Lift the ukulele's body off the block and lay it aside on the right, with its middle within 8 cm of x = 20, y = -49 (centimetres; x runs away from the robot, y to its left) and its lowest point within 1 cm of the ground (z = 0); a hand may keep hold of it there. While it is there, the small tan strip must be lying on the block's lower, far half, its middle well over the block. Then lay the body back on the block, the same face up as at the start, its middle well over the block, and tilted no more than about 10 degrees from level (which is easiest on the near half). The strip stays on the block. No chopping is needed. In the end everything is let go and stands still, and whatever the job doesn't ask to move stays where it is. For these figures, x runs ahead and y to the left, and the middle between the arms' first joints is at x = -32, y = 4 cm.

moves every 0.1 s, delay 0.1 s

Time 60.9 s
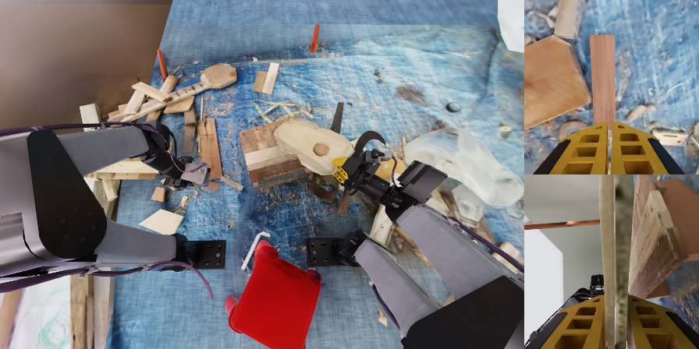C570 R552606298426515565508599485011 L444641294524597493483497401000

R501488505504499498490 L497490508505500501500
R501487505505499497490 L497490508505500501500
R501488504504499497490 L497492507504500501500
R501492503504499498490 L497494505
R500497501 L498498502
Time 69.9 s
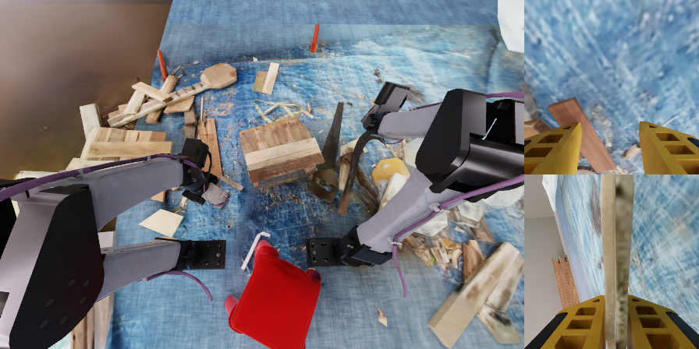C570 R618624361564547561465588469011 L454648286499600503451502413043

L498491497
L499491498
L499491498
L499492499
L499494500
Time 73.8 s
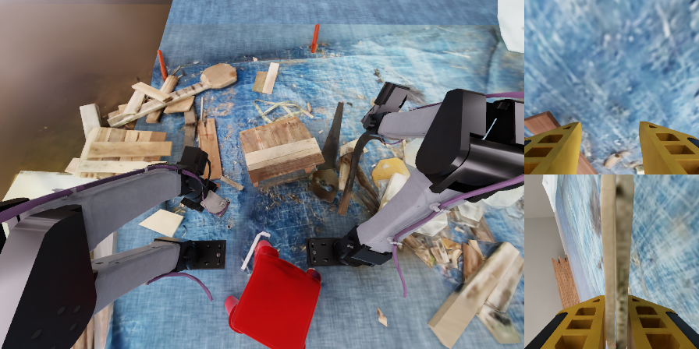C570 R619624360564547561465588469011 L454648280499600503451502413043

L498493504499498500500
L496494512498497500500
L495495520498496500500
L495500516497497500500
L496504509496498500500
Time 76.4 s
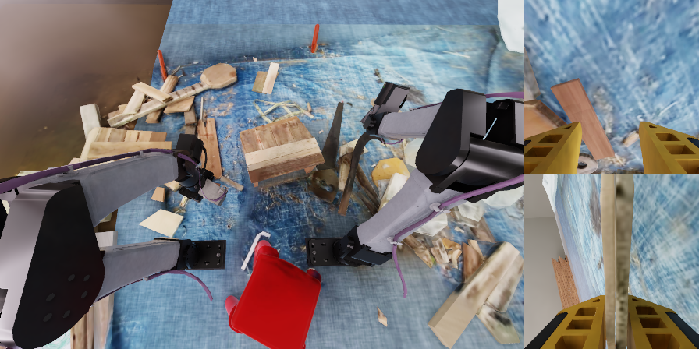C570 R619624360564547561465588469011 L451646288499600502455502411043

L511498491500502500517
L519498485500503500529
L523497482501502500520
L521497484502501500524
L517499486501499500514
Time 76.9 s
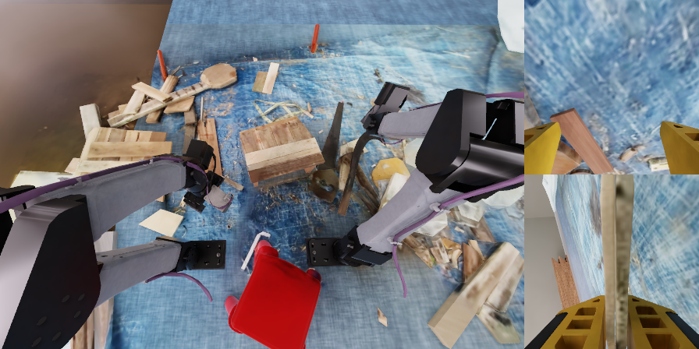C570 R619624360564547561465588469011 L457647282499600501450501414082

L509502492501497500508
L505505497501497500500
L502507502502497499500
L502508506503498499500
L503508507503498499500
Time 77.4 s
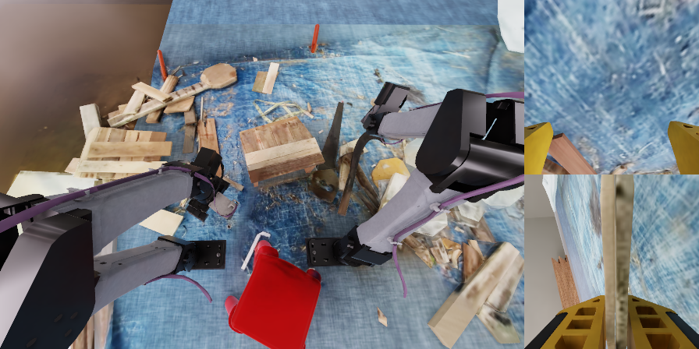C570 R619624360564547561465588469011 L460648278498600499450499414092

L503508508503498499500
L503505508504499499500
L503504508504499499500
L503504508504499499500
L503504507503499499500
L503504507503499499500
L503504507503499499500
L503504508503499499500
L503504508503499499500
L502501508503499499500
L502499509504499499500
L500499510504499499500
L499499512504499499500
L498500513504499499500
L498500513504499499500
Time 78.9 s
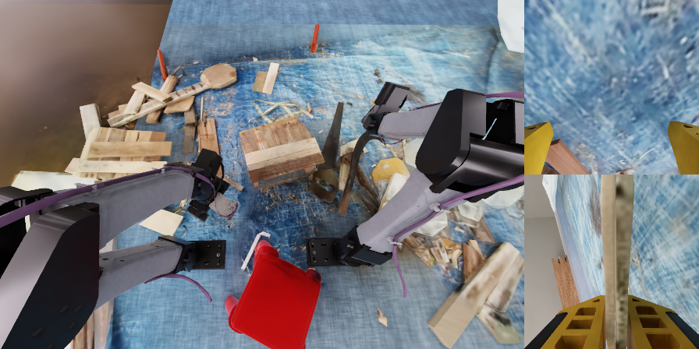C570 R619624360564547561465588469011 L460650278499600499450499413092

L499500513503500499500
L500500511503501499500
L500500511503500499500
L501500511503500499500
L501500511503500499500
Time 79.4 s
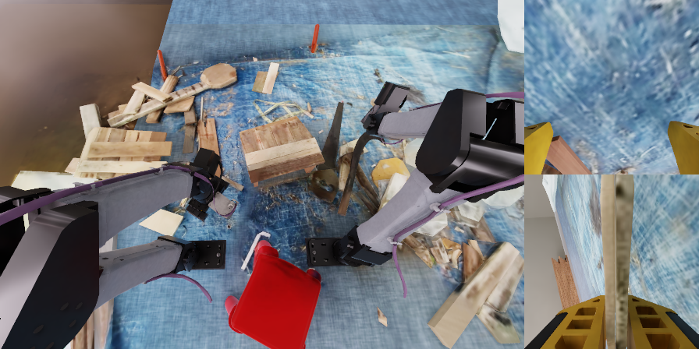C570 R619624360564547561465588469011 L459650278499600500450499413092

L501500510
L501500510
L501500509
L501499509
L501498510
L500498510
L500497509
L500497508
L500499508
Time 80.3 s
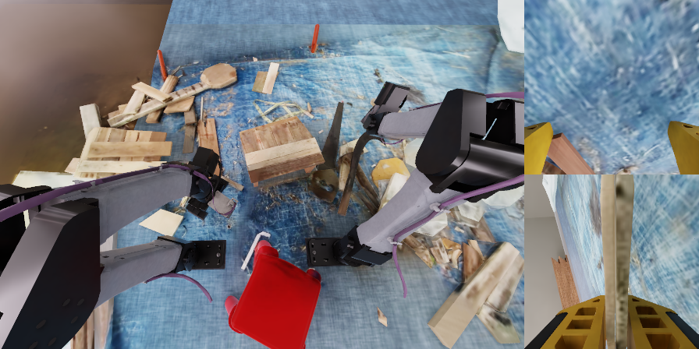C570 R619624360564547561465588469011 L459650279499600500451500413092

L500501509
L500501509
L501501508
L501501506
L501499505
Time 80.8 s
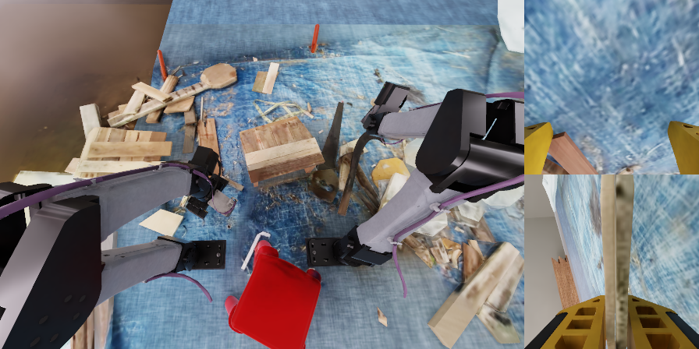C570 R619624360564547561465588469011 L459650280499600501450500413092

L500499505
L500500500500500500500
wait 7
L499500500
L497500500
L496500499500500500490
L494500498500500500490
L494502497500501500486
L494502495500501500491
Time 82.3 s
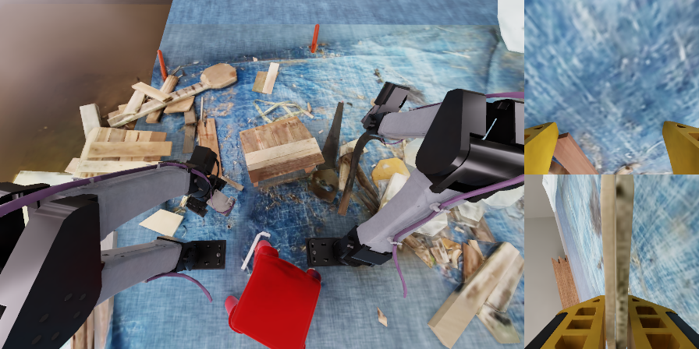C570 R619624360564547561465588469011 L458650281500600501451501413081

L494502494500501500486
L492501491499501500490
L491501490499500501486
L492501490499501501491
L492501490499501501487
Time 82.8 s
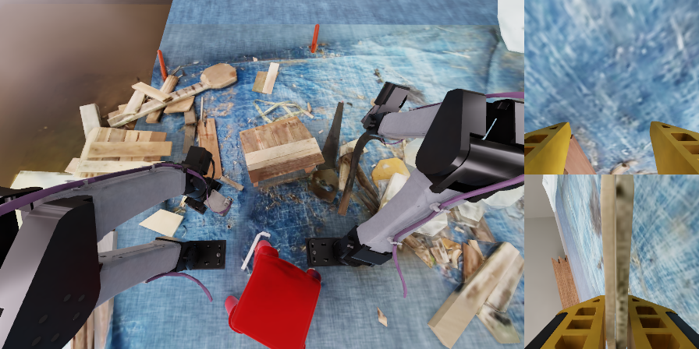C570 R619624360564547561465588469011 L456650280501600502451502413060

L492501490499501501491
L492501490499501501490
L494501491499502501495
L495501492
L496501493
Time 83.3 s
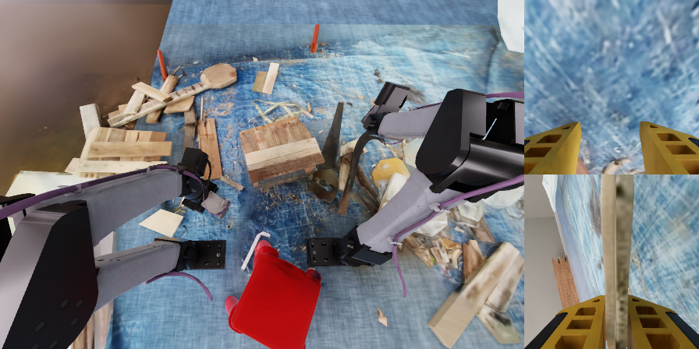C570 R619624360564547561465588469011 L454650279501600501451502413044

L496501493
L496500493
L500500500500500500500
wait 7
L501496500
L501493500
L501489503500499500500
L500486507500497500500
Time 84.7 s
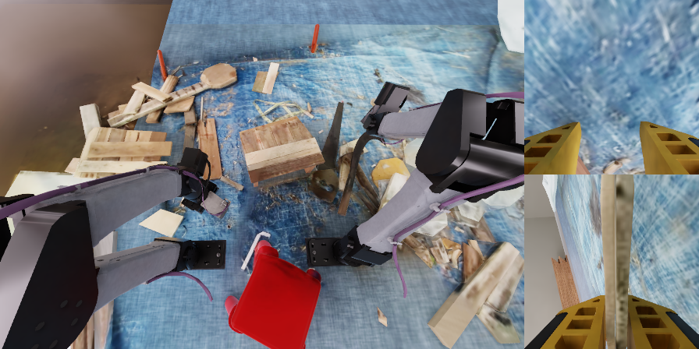C570 R619624360564547561465588469011 L454650279501600501451502413044

L499486516499493499500
L497487523499488498500
L495492523497486498500
L496496520496485497500
L499498512496488497500
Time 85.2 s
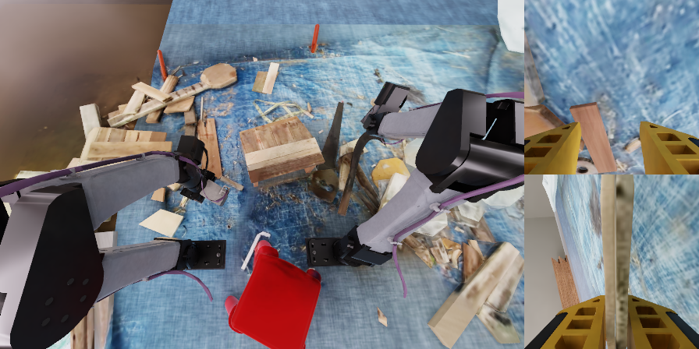C570 R619624360564547561465588469011 L453647289501600504458504409044

L500498507496490497500
L501498501497493497500
L502497499497495498500
L502497497497497498500
L502497497497497498500
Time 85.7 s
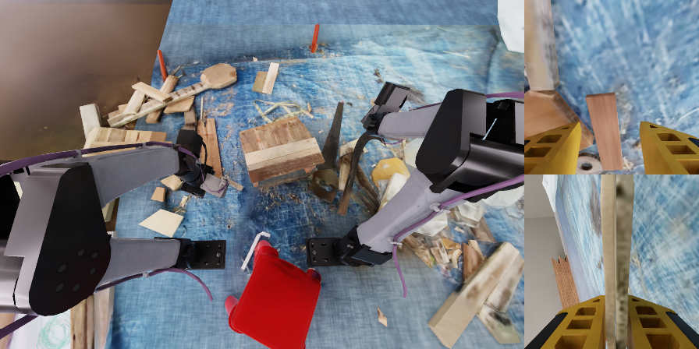C570 R619624360564547561465588469011 L452647292502600503466503406044

L502497497497498498500
L502497497497498498500
L502497497498498498500
L501499497
L501499498
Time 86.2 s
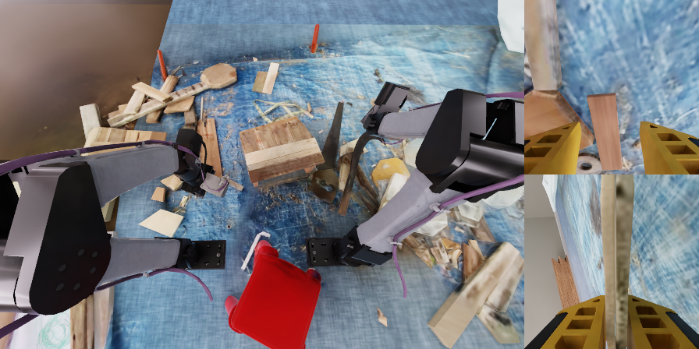C570 R619624360564547561465588469011 L453646292503600501467502406044

hold
hold
hold
hold
L503500501500498501495
L507500501500496501500
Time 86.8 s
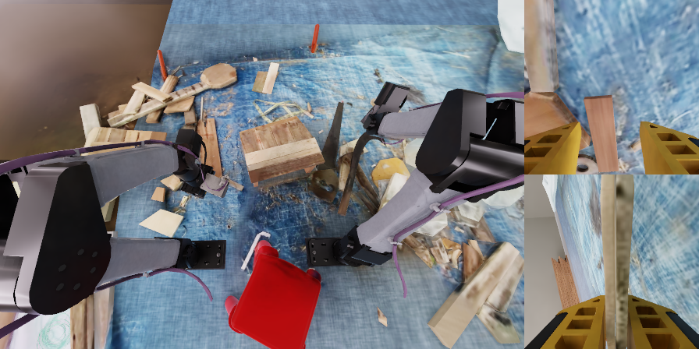C570 R619624360564547561465588469011 L453646291504600500468501405043

L511501501499495501493
L513503501498494501500
L510504500498495501500
L507505499497496501500
L504505499498498501500
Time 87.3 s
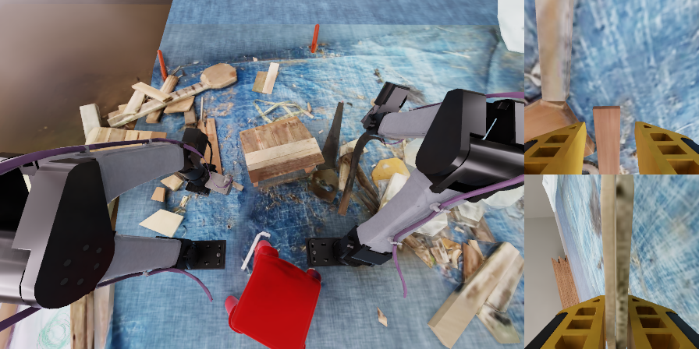C570 R619624360564547561465588469011 L456647292504600499475500403036

L503506499497500501500
L502506499
L502505500
L502505500498501501500
L502505501
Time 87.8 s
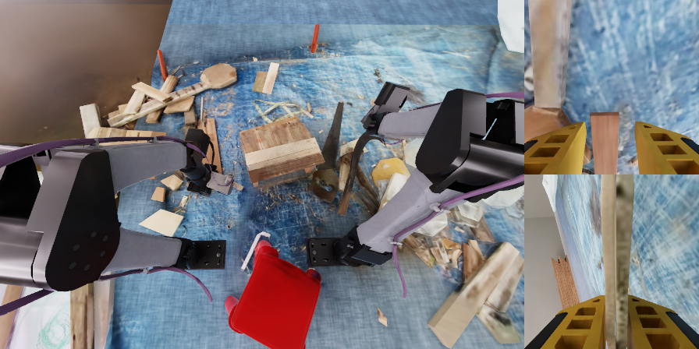C570 R619624360564547561465588469011 L456648291503600496477497403036

L502505501498502501500
L502505500
L502504500
L502504501
L502503502
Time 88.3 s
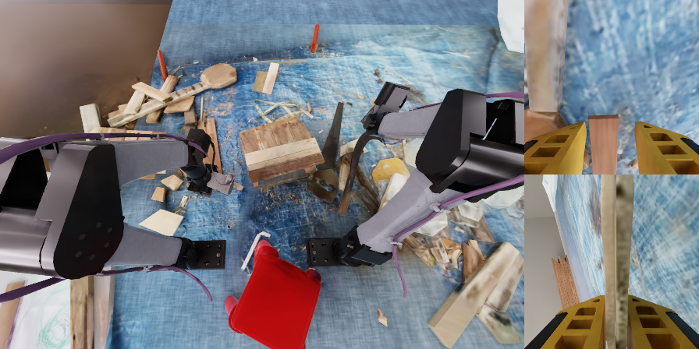C570 R619624360564547561465588469011 L456649291503600493477494403036

L502503502
L502503502
L502503502
L501502503
L500502503
L500502503
L500502503
L500502503503501500500
L499502503506501500500
L499503502507501500500
L499503500508502499500
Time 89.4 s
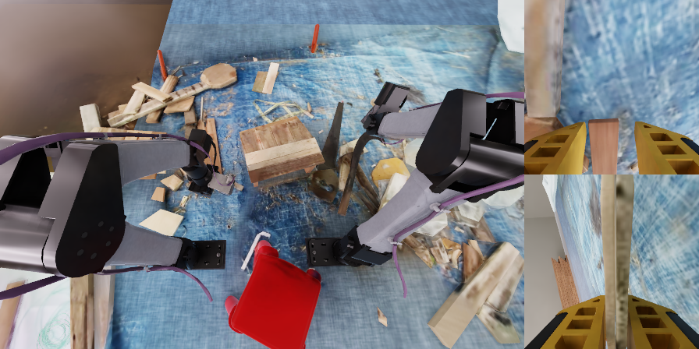C570 R619624360564547561465588469011 L457650291503600493476494403036

L499503500507501500492
L499502500505501500492
L499502500504501500500
L498502498
L498502497
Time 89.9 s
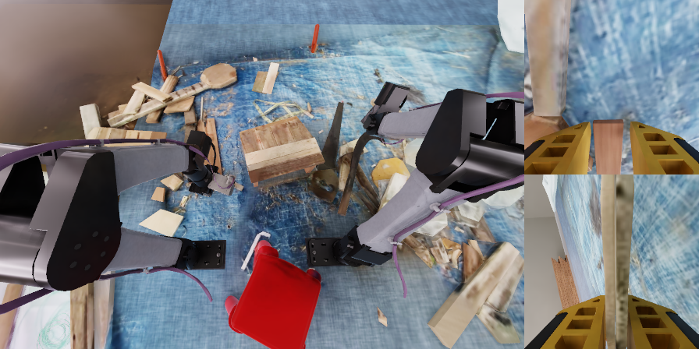C570 R619624360564547561465588469011 L457650291503600498475499403028

L498502497
L498502497501501500493
L498502497501501500493
L498502496
L498502496
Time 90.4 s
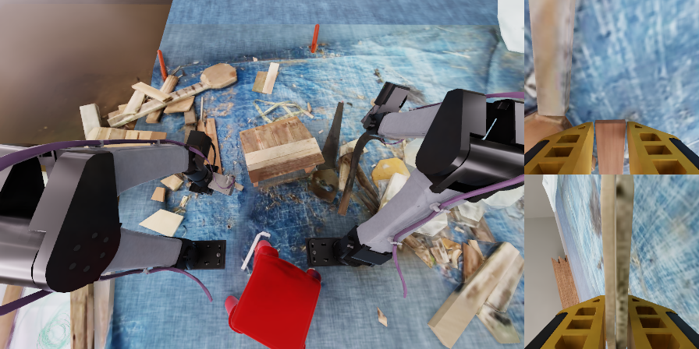C570 R619624360564547561465588469011 L457650292504600500475501403023

L498502496
L498502496
L498502496500501500477
L498502496500501500477
L498502496500500500478
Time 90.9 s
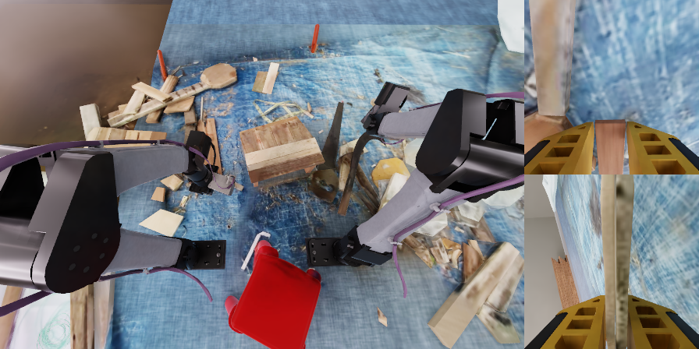C570 R619624360564547561465588469011 L457650292504600500475501403023

L498502496500500500478
L498502496500500500478
L498501496
L498501495
L498498494502500500490
L498495493503500500490
L497489493505500500490
L497484492505500500490
L498479496507500500490
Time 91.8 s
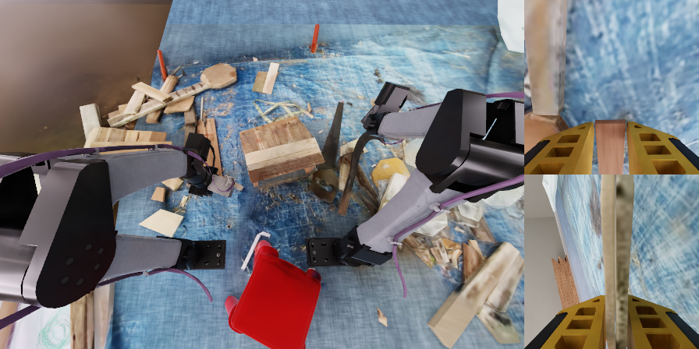C570 R619624360564547561465588469011 L457649291504600503475504403023

L498478497507500500490
L497482494505500500490
L497486490502500500490
L497492488
L497495489
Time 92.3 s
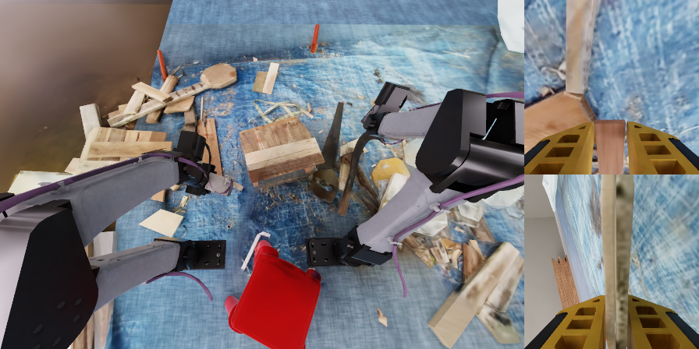C570 R619624360564547561465588469011 L457643293505599515475516404023

L497497489
L497497490
L497497490
L497497490
L498497491
L499498494
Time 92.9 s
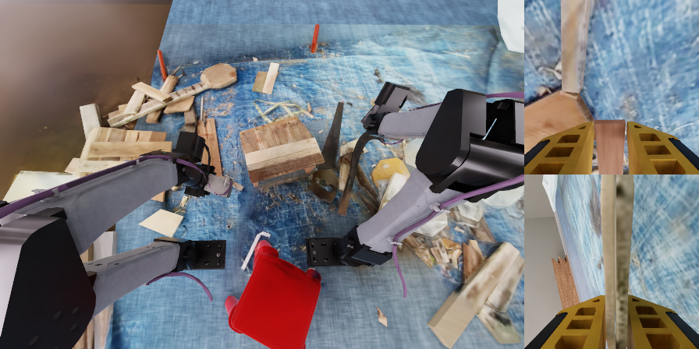C570 R619624360564547561465588469011 L457642291505599514475515404023

L499499497
hold
hold
hold
hold
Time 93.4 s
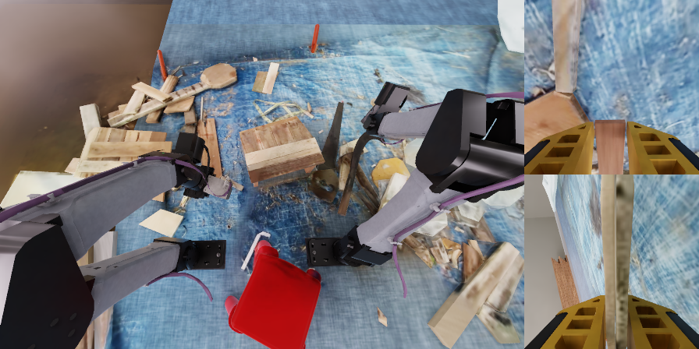C570 R619624360564547561465588469011 L457642290505599512474513404023

L506490510
L513480518501499498490
L525463533501497497490
L535452544501494495490
L544451546496490495490
L547455541491486495490
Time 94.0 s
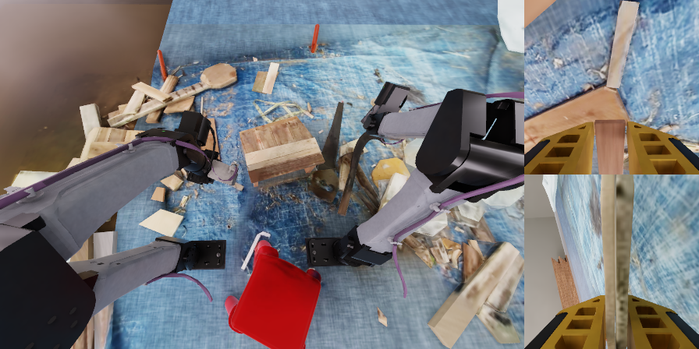C570 R619624360564547561465588469011 L464629302507598517474518405023

L550464536487482495490
L551470533485479495490
L551482531484476496490
L552490530483474498490
L552505528483473499490
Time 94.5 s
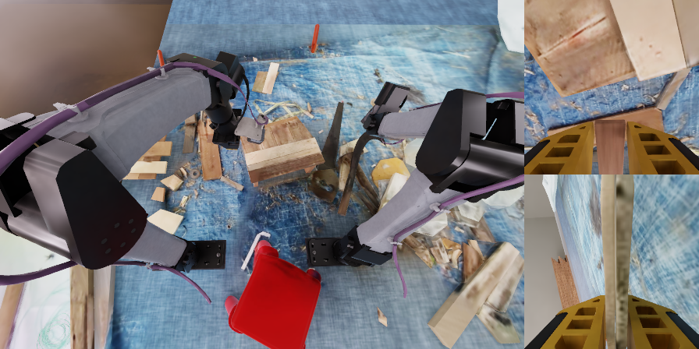C570 R619624360564547561465588469011 L484614322509599511492512401023

L553515527483472500490
L548527522484473500490
L543534519485475500490
L532533511487479500490
L525530508490483499490
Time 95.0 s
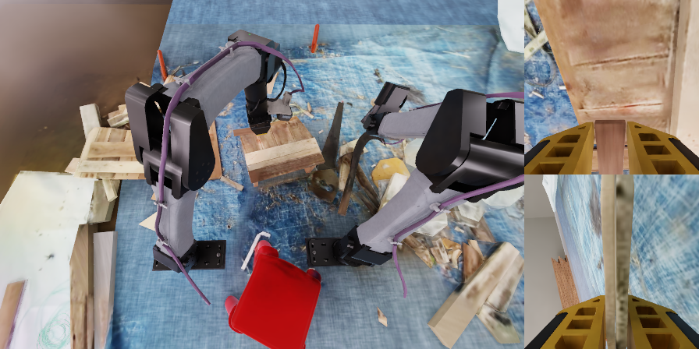C570 R619624360564547561465588469011 L503619335507600500518499402023

L519525504492487499490
L517522504494490498490
L515517503495493498490
L512514500496495498490
L510511499496497499490
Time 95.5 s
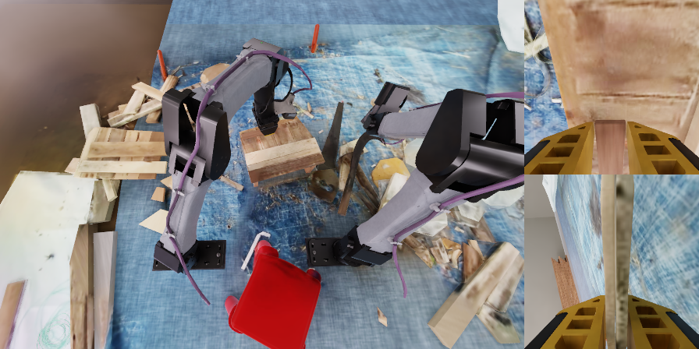C570 R619624360564547561465588469011 L507625338508600496530494405023

L509511498497497499490
L509511499497498499490
L508512498497498499490
L507511499497499499490
L505507500
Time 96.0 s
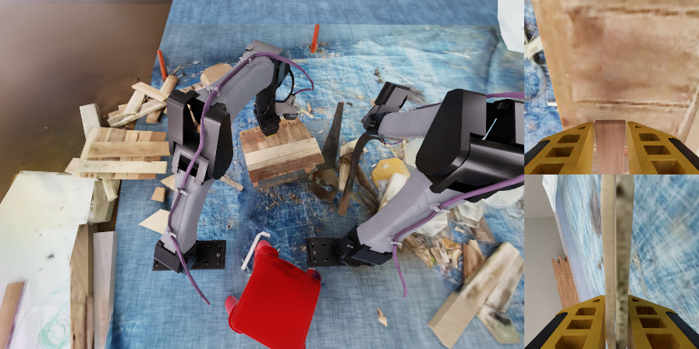C570 R619624360564547561465588469011 L509627337508600494532492406023

L503501501
hold
hold
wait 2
L499500500500500500514
L499500500500500500512
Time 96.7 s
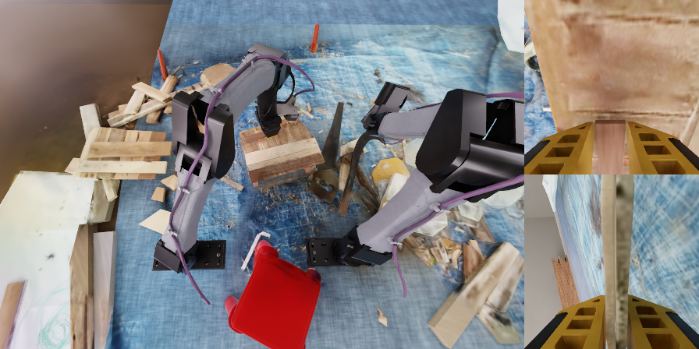C570 R619624360564547561465588469011 L510628337509599493533490406023

L499500500500500500511
hold
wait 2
L491490496501499498500
L483480492502498497500
L469466485503496493500
